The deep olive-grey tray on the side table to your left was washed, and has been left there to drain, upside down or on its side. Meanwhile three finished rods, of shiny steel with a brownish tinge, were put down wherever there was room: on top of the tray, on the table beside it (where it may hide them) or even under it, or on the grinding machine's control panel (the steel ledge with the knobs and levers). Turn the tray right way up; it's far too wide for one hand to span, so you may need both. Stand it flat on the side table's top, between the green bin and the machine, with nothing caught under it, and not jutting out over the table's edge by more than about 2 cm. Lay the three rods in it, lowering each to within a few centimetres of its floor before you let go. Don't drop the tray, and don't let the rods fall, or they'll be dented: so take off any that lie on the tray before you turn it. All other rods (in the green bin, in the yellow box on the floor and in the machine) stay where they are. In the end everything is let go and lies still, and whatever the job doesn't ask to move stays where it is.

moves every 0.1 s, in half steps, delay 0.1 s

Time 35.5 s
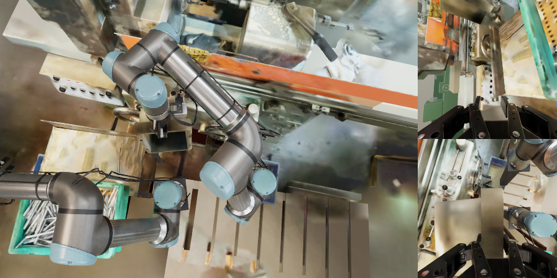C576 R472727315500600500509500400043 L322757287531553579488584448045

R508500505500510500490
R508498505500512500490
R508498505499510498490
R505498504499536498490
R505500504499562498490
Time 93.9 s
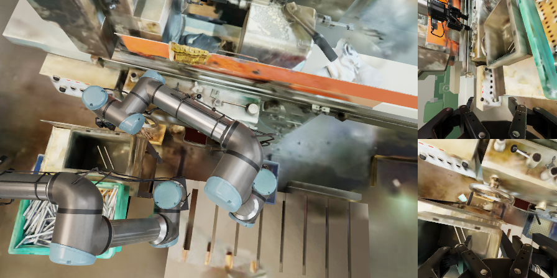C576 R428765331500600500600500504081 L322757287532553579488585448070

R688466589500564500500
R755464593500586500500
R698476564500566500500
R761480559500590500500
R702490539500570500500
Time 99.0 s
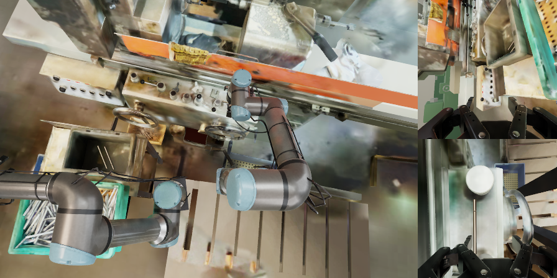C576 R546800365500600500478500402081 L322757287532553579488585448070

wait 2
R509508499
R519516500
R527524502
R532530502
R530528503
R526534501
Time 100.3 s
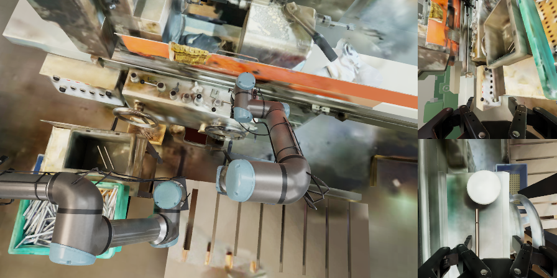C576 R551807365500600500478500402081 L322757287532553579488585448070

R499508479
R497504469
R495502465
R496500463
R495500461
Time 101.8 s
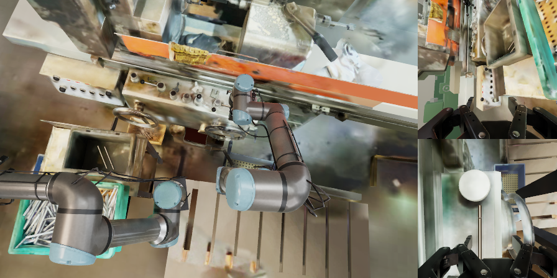C576 R548803363500600500478500402081 L322757287532553579488585448070

R488476519
R491484512
R494492506
R497496502
hold
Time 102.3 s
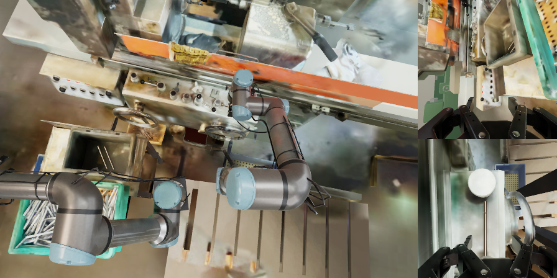C576 R547800365500600500478500402081 L322757287532553579488585448070

hold
hold
hold
hold
R507510500500500500464
R516520500500500500464
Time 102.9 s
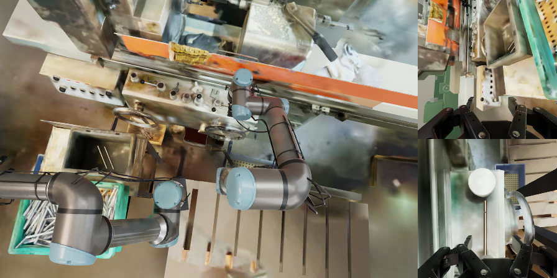C576 R547799365500600500478500402081 L322757287532553579488585448070

R522528501502500499464
R526532501
R528532499500500500472
R526530501500500500487
R519522500
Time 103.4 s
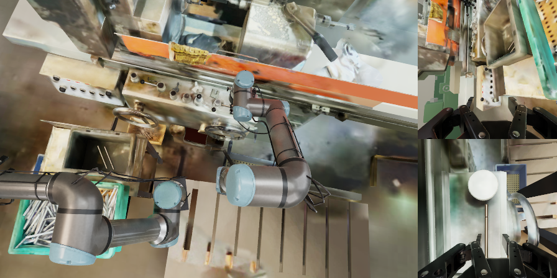C576 R550803365500600500478500402044 L322757287532553579488585448070

R513516502
R507510500
R504506500
R503504501500500500460
R502502499500500500460
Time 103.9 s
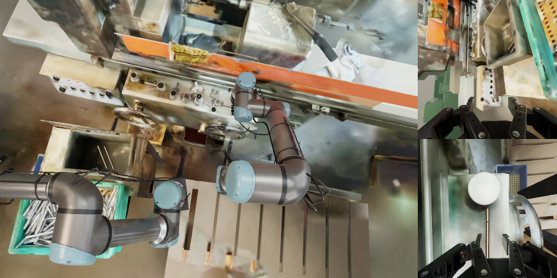C576 R551805366500600500478500402045 L322757287532553579488585448070

R502502499500500500460
hold
R502502499500500500463
R502500499500500500478
R500500500500500500492
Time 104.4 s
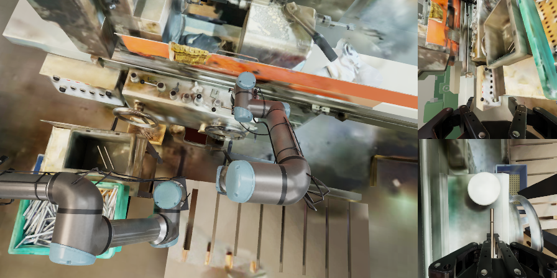C576 R551805365500600500478500402009 L322757287532553579488585448070

R500500500500500500492
R500490496500500500492
R500478493
R500466488
R499458487
R501452486
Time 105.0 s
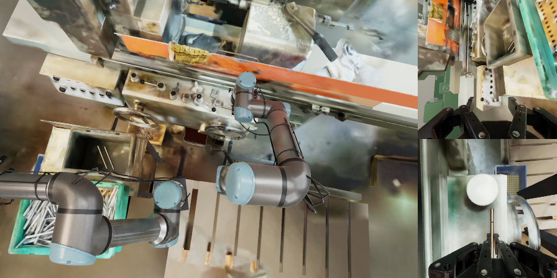C576 R551803364500600500478500402009 L322757287532553579488585448070

R501452486
R500460488
R500470493
R500480496
R500488500
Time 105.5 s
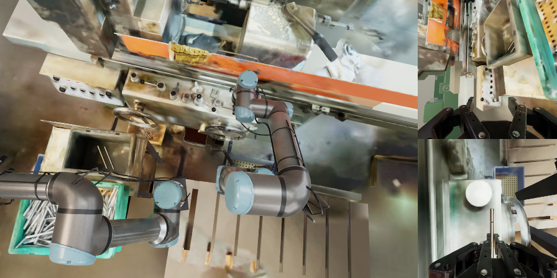C576 R551798362500600500478500402009 L322757287532553579488585448070

R500492500
R501496502
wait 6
R495486489
R482456455500492500492
R466420406500484500492
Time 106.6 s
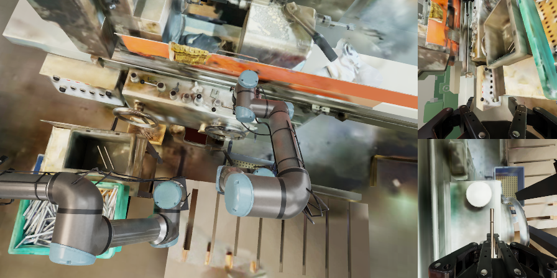C576 R551796362500600500478500402009 L322757287532553579488585448070

R454392355500474500492
R450378317500468500492
R452386306500468500492
R464414330500474500492
R476446376500482500492
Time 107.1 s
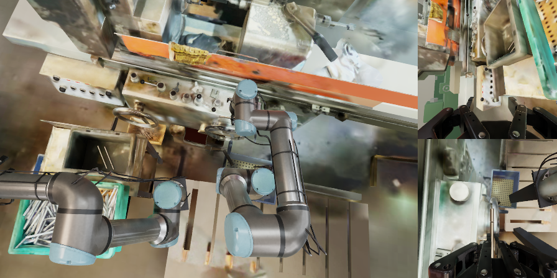C576 R545779339500600501492501400009 L322757287532553579488585448070

R485470422498488501492
R493488458497494499492
R495496477
R495500489
R497500495
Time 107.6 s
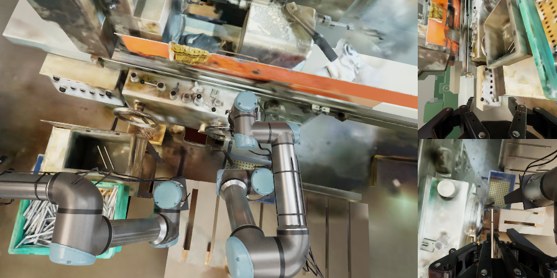C576 R543775330500600500497500400009 L322757287532553579488585448070

hold
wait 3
R495498503500496500492
R481484514500484500492
R454464533500464500492
R419444556501442502492
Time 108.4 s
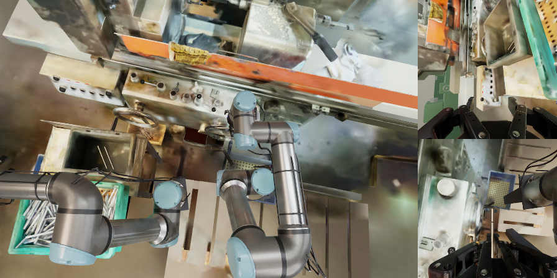C576 R541774331500600500500500400009 L322757287532553579488585448070

R375428576501420502492
R324418591501398502492
R266418593501380502492
R304440570500402500492
R259450558500392500492
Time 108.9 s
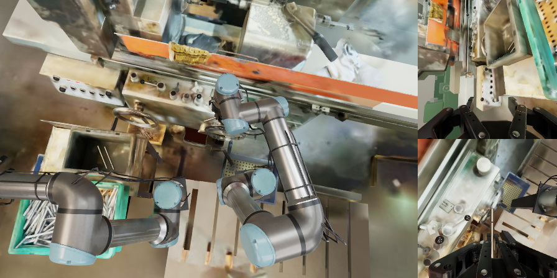C576 R519763343500600500546500411009 L322757287532553579488585448070

R213466536500382500492
R262478521500406500492
R212492495501392502492
R283500487501420502492
R231514455501404502492
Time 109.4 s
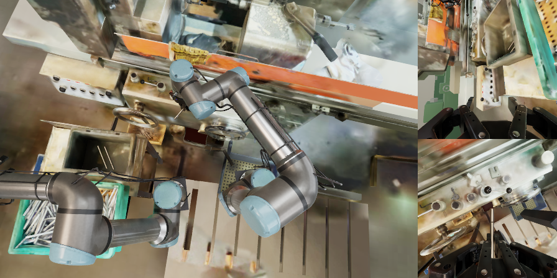C576 R481759347500600500585500448009 L322757287532553579488585448070

R295514456500428500492
R242532418500412500492
R303528430500432500492
R259544389500418500492
R318536409501438502492
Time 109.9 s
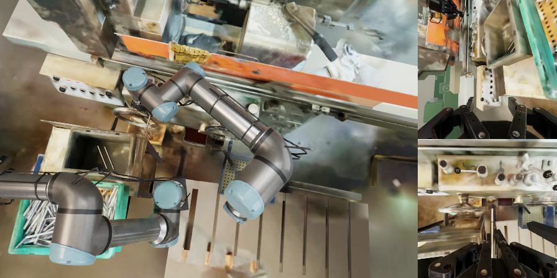C576 R447762338500600500599500486009 L322757287532553579488585448070

R284552369501424502492
R275566337501418502492
R318556363500434500492
R323562348500434500492
R349558356500442500492
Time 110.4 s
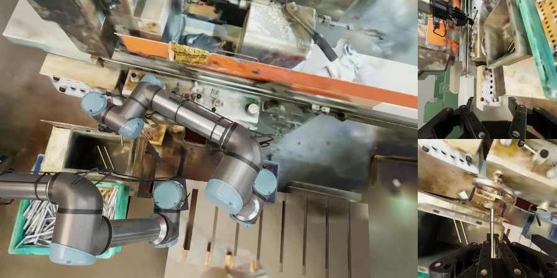C576 R416770318500600500597500524009 L322757287532553579488585448070

R381550378500452500492
R418536412500466500492
R451522446500480500492
R473512472500490500492
R487506487
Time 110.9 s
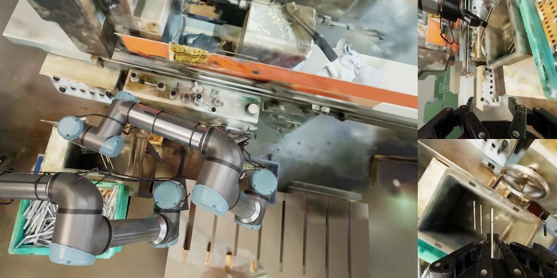C576 R402776303500600500590500543009 L322757287532553579488585448070

R494502494
hold
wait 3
R498526504
R491592505
R492674507
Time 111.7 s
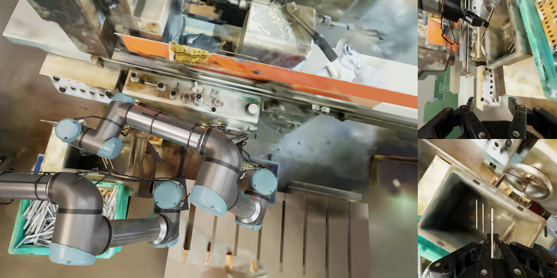C576 R401778303500600500590500543009 L322757287532553579488585448070

R500744504
R504710502
R515716498
R520676497
R517628497
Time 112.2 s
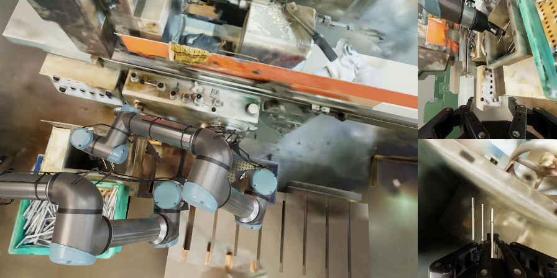C576 R400809303500600500590500543009 L322757287532553579488585448070

R513582499
R509546499
R505524501
R503510501
hold
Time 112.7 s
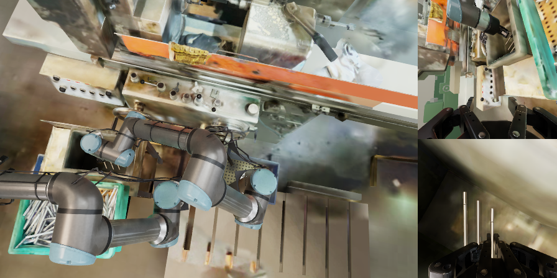C576 R402820302500600500590500543009 L322757287532553579488585448070

R500494500
R498492501
R498492501
R498492501
R498492501
R498492501
R497492499
R497492499
R499494498
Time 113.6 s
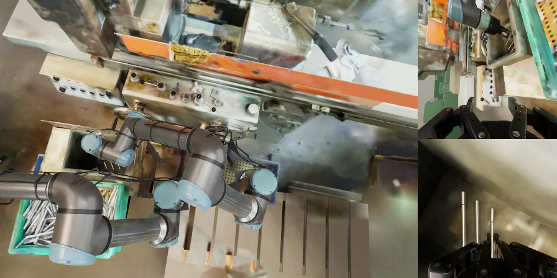C576 R402820303501600500590500543009 L322757287532553579488585448070

R499494498
R499496498
R499496498
R499502498
R499508498
R499514498
R500514500501500502514
R502514499500500500514
R502512499500500500514
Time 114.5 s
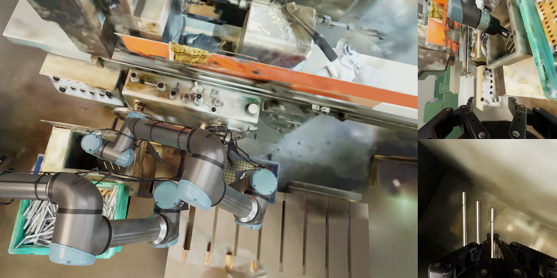C576 R402821303500600500590500543009 L322757287532553579488585448070

R502510499500500500514
R502496499500500500540
R502482499500500500540
R502470499500500500540
R501458497500500500540
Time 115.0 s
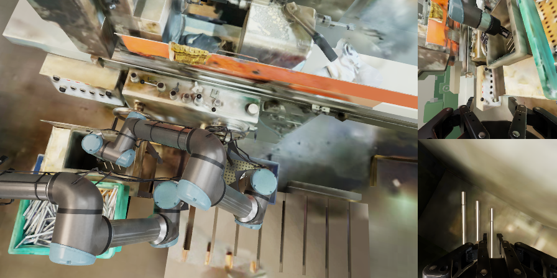C576 R402821303500600500590500543029 L322757287532553579488585448070

R499462498500500500540
R499474498500500500540
R499484498500500500529
R499490498500500500526
R499494498500500500523
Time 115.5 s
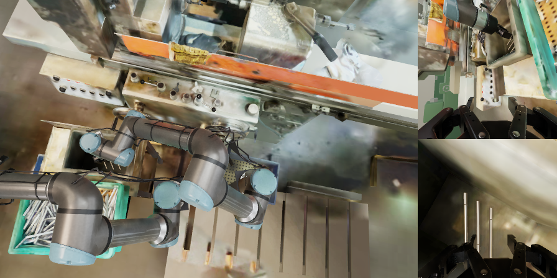C576 R402817303500600500590500543070 L322757287532553579488585448070

R499496498500500500513
hold
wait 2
R493484500
R478450502
R460398503
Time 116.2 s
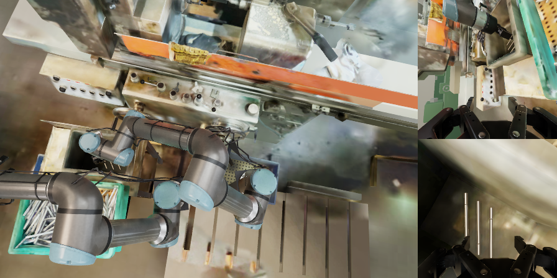C576 R402815302500600500590500543088 L322757287532553579488585448070

R444340504
R440290501
R446256496
R461304493
R475304490
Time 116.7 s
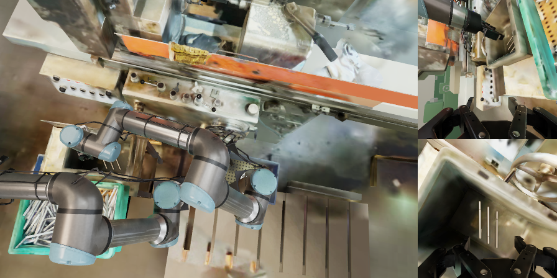C576 R393788303500600500590500543088 L322757287532553579488585448070

R487324487
R494354487
R498396489
R500436493
R502466496
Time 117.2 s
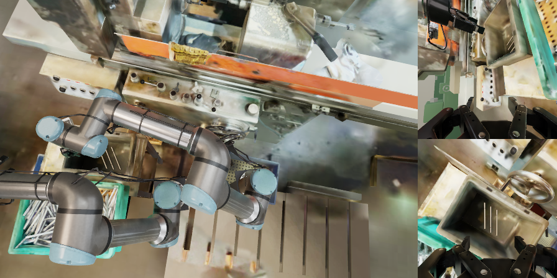C576 R392766301500600500590500543088 L322757287532553579488585448070

R501484497
R502494499
hold
hold
R498504501
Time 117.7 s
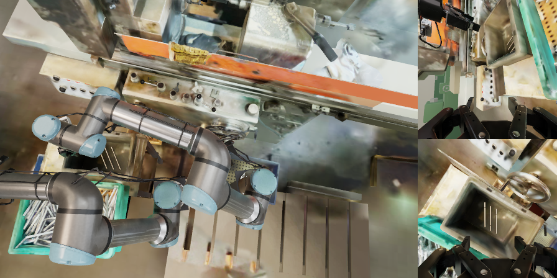C576 R392764301500600500590500543088 L322757287532553579488585448070

R498506501
R498506501
R498506501
R499506503
R499506503
R501506502
R501506502
R501506502
R501506502
R501506502
R498506501
R498506501
R498504501
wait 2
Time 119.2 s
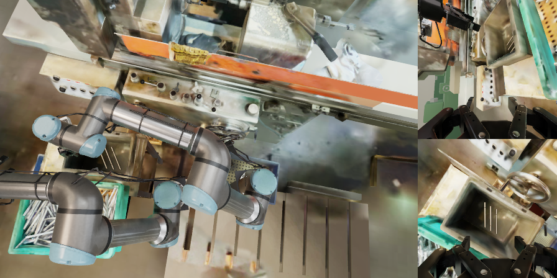C576 R392764301500600500590500543088 L322757287532553579488585448070

hold
hold
hold
hold
hold
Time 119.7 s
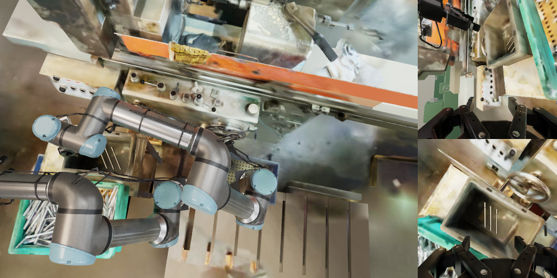C576 R392764301500600500590500543088 L322757287532553579488585448070

done
